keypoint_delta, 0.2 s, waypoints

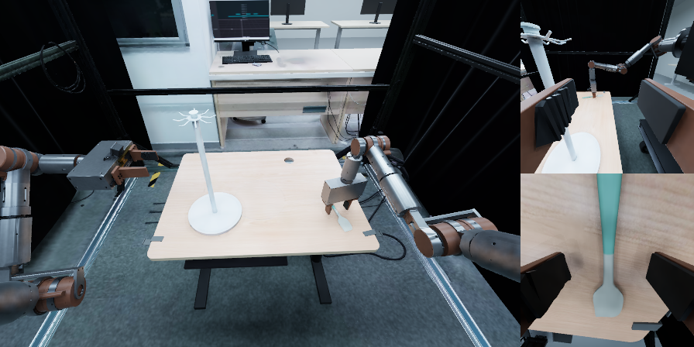R 295 672 577, 0 100 0, 96 0 28, 72. L -282 344 442, 100 0 0, 0 0 -100, 56. Base. Camera 696, 0 65 76, 100 1 0

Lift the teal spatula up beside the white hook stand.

R499499501519499505483499495 L500500500500500495500500504 B500500500
